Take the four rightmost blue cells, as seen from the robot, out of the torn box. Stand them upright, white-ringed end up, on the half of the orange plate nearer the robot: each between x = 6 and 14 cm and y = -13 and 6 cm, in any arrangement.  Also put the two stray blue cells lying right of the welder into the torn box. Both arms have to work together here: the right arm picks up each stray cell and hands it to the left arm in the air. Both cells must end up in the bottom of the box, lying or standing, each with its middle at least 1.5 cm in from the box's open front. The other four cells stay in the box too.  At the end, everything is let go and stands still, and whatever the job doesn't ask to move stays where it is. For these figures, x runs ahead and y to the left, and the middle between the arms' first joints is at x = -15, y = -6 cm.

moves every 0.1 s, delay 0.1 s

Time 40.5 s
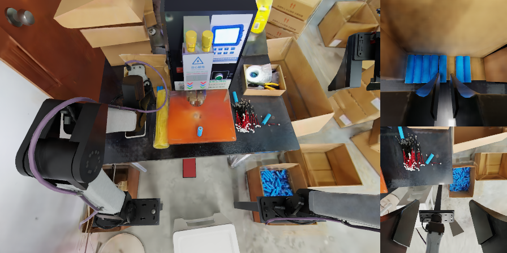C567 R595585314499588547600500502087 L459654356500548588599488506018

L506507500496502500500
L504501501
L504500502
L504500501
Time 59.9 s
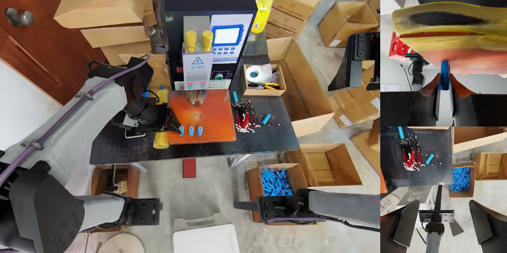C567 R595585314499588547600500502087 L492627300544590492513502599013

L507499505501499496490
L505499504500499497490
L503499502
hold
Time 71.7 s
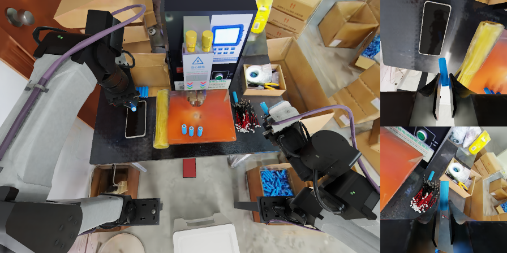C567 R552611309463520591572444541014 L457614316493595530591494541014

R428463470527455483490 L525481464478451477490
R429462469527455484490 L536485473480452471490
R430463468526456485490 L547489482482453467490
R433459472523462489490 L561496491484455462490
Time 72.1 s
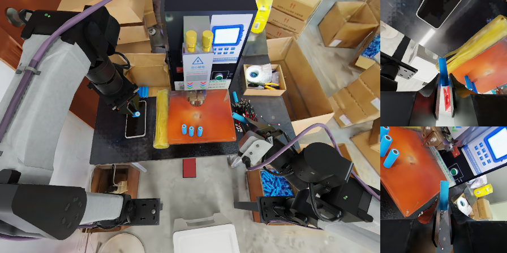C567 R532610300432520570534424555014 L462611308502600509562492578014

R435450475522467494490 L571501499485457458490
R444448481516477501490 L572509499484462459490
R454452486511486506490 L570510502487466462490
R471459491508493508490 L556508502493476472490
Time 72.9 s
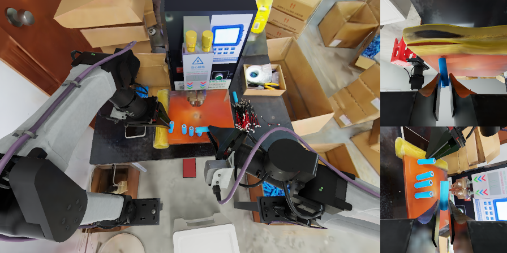C567 R511607293417525549507416554014 L483625304538592492513503599013

R495465500506499510490 L517502496501499494490
R496469500505499509490 L514502497501499495490
R498477499504499507490 L512501497501499496490
R499487498502499504490 L511501497501499496490
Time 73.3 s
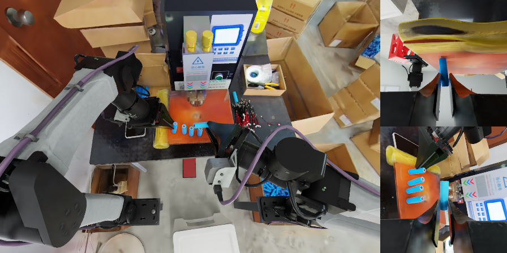C567 R510599294415516550513414550014 L486625303542591493512502599013

R500494498 L510501497501500497490
L509501497
L509501497
R499502499 L509501497
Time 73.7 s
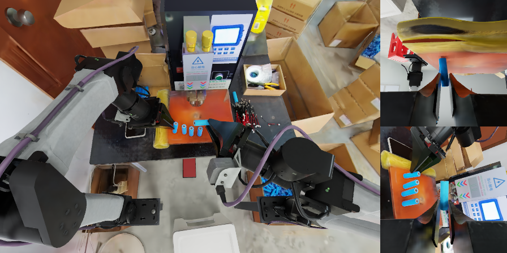C567 R510597294415514550515414549014 L486625303542590493512502599013

R499502499 L507501497
R499502499 L505501497
R500502499 L505500497
L505500498
L505500497
L505500498
L505500498
L505500498
L505500497
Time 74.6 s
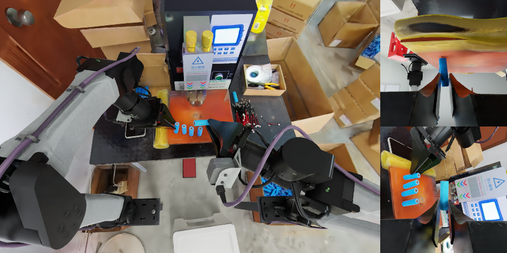C567 R510597294415514550515414549014 L487625303543590493513502599013

R500502500 L504501498
L503501498
L503500498
L502500498
L502500498
L502500498
L502499499501500498490
L502498500503501497490
L501498500504501495490
L500498501506501493490
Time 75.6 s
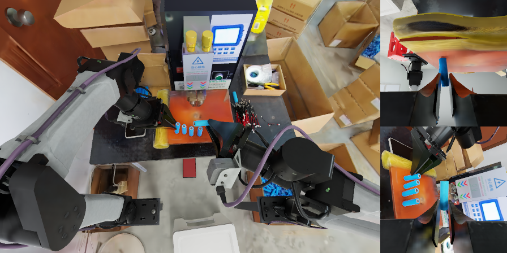C567 R510598293414514550514414549014 L488625303544590494513500599013

L500498501506501491490
L500498500507501491490
L500498500506501492490
L499498499506501493490
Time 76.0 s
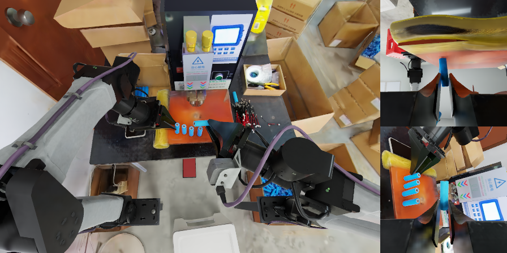C567 R510598293414514550514414549014 L487626303550586498512496599013

L499498499504501495490
L499498499503500496490
L499498499503500498490
L499498499502500498490
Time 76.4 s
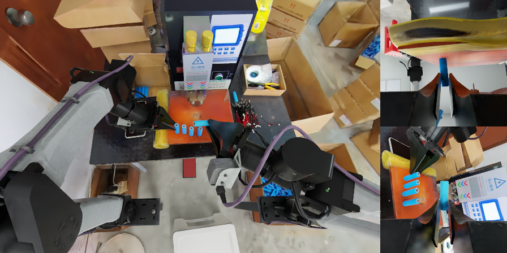C567 R510598293414514550514414549013 L487626303553585499512493599013

L499498499
L499498499
L499498499
L499498499
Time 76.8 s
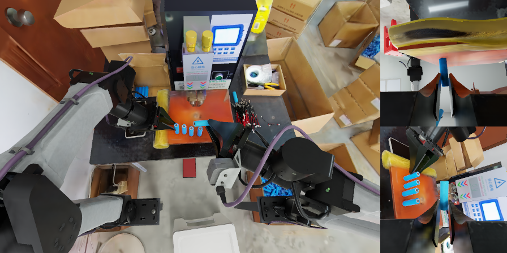C567 R510598293414514550514414549013 L487626302554584500512493599013

hold
hold
hold
hold
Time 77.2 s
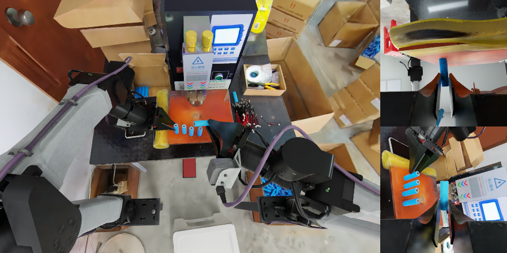C567 R510598293414514550514414549013 L487626302554584500512492599013

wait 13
L501499500500500500519
L501499500500500500519
L501499501500500500516
hold
hold
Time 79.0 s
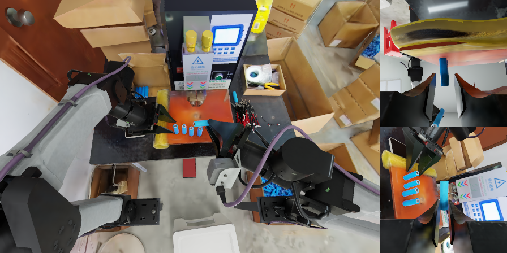C567 R510598293414514550514414549013 L487626302554584500512492599031

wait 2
L499494497499501500500
L496490494498502501500
L492482494501506505500
L488478494505511509500
L483482495512521517500
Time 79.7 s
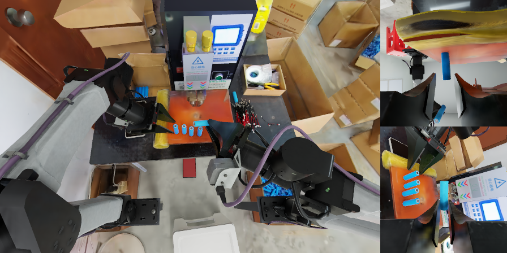C567 R510598293414514550514414549013 L486621302551586499516491598031

L480489493517530524500
L480495493520536529500
L481497493521540531500
L481496495522540531500
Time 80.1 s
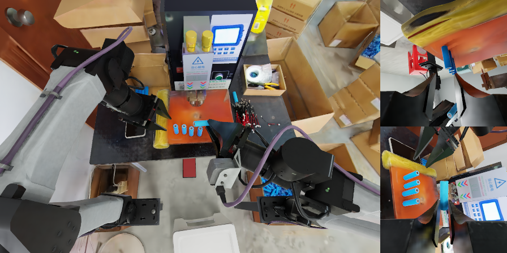C567 R510598293414514550514414549013 L482616301532595504548480586031

L481493497523540531500
L483490499524540529500
L486488501524541526500
L490488502524541521500
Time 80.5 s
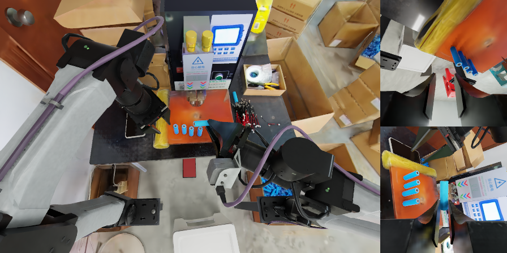C567 R510598293414514550514414549013 L480613298511598516582481554031

L495487504524542517500
L502485506525544511500
L507486507525545507500
L513487507524547501500
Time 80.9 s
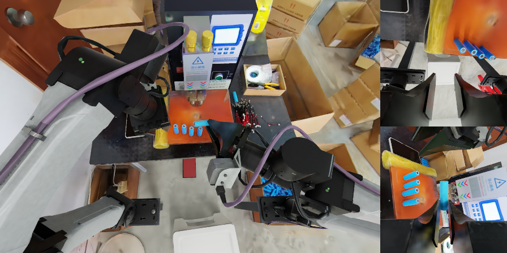C567 R510598293414514550514414549013 L480608294511594531598485511031

L518488506523548497500
L526486504521551491500
L532484501519554486500
L536482500517555481500
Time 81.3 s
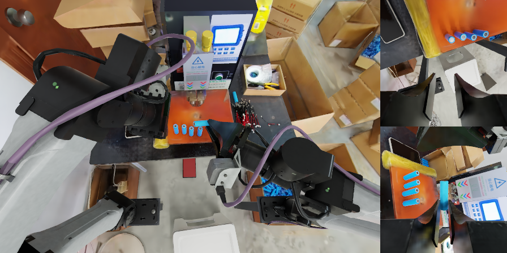C567 R510598293414514550514414549013 L482605292527589537594484470031

L537480499516556478500
L536480499515554477500
L536478498515554476500
L534479501513549478500
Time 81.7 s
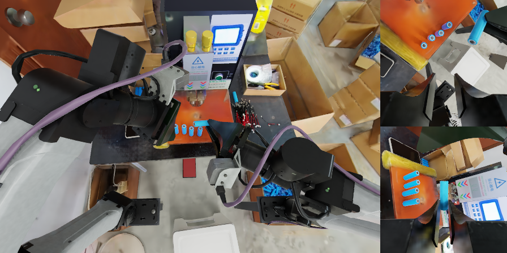C567 R510598293414514550514414549013 L490600289560577521560473425031

L530480503511543481500
L523485505508531485500
L516489506505520489500
L511493505503512492500
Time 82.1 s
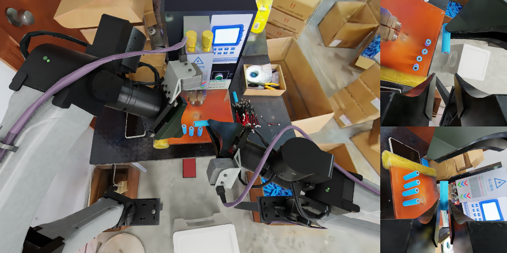C567 R510598293414514550514414549013 L496596291574567505530474408031

L509495504502507494500
L508496504501505495500
L507497505501504495500
L507497505501503495500
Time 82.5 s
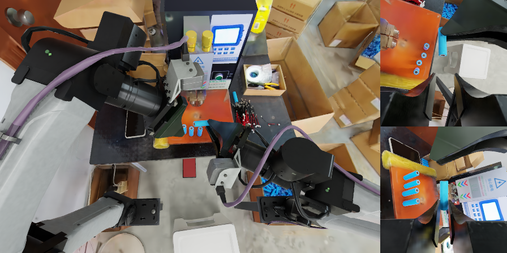C567 R510598293414514550514414549013 L496595290575566502526475407031

L507497506501503495500
L506498506500502496500
L504498505
L503498504
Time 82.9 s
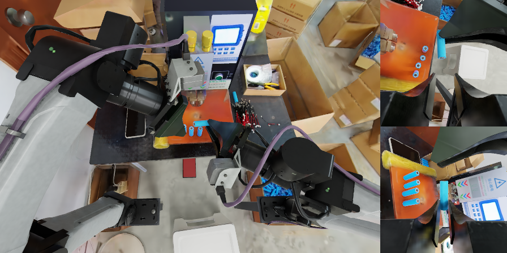C567 R510598293414514550514414549013 L498595291577564500522473407031

L502498502
L501499502
L500500502
L500500502
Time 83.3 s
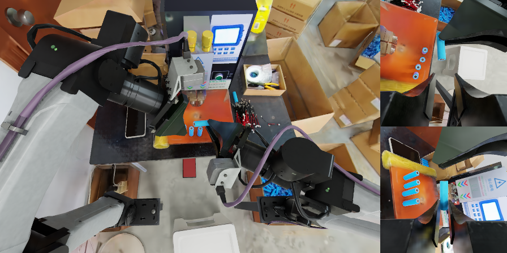C567 R510598293414514550514414549013 L498595291577563499522472406031

L500500502
hold
hold
hold
hold
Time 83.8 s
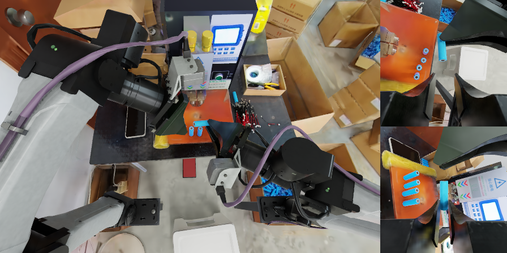C567 R510598293414514550514414549013 L498595291578563500522473406031

hold
L503501505501495502513
L507501510502491503513
L513503511502490503509
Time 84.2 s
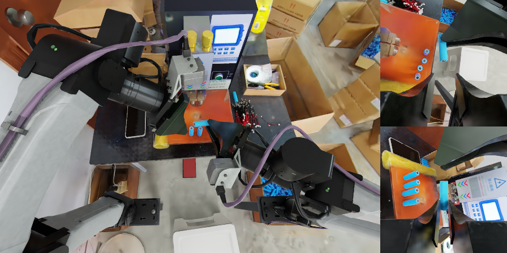C567 R510598293414514550514414549013 L499594293578563502524474406044

L516505509502491504500
L517508506501494503500
L517509505501495503500
L513510503500497503500
